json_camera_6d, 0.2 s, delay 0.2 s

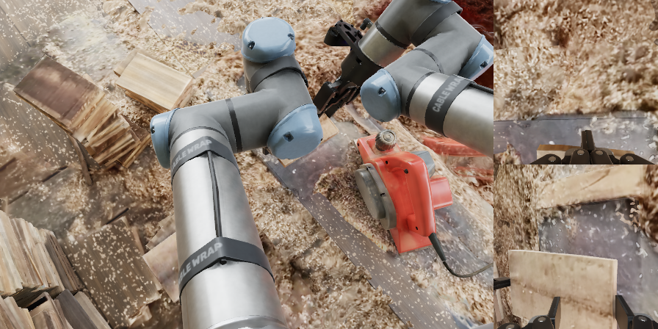R 162 -109 826, -46 59 66, 70 -21 68, 53. L 44 -32 801, 5 46 89, -56 -73 40, 0. Camera 811, 0 -37 -93
{"right": {"position": [0.162, -0.109, 0.826], "rotation": [-0.543, -0.778, 0.316, 0.702, -0.213, 0.680], "gripper": 0.053}, "left": {"position": [0.044, -0.032, 0.801], "rotation": [-0.830, 0.512, -0.220, -0.556, -0.727, 0.404], "gripper": 0.000}}

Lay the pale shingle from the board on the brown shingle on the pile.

{"right": {"position": [0.142, -0.093, 0.801], "rotation": [-0.557, -0.770, 0.312, 0.693, -0.224, 0.685], "gripper": 0.052}, "left": {"position": [0.032, -0.019, 0.778], "rotation": [-0.823, 0.519, -0.230, -0.566, -0.721, 0.400], "gripper": 0.000}}
